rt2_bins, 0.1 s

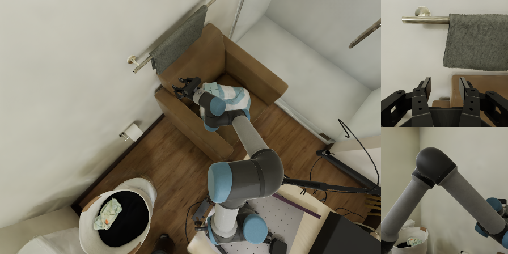R 693 -377 236, 91 -11 -41, -12 -99 0, 43. Camera 389 -60 1102, 13 -18 -98, -82 -57 0

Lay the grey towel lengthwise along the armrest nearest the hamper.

0 146 123 137 129 134 128 127
